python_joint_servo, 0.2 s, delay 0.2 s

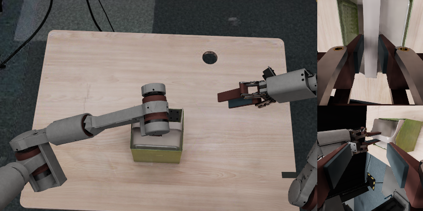R joints 143 -88 -74 -88 64 131 31, 465 -162 318, 1 83 -56, 10 -56 -82, 49. L joints -136 -104 156 -97 -33 119 8, 452 3 177, 16 -1 -99, -99 1 -16, 19. Camera 64 -17 1205, 39 2 -92, 4 -100 0
right.servo_j([2.494, -1.534, -1.287, -1.532, 1.114, 2.278, 0.543])
right.gripper.move(0.049)
left.servo_j([-2.370, -1.811, 2.729, -1.685, -0.582, 2.083, 0.148])
left.gripper.move(0.019)

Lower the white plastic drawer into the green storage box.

right.servo_j([2.487, -1.538, -1.288, -1.534, 1.112, 2.271, 0.541])
right.gripper.move(0.050)
left.servo_j([-2.342, -1.803, 2.746, -1.676, -0.561, 2.057, 0.155])
left.gripper.move(0.000)
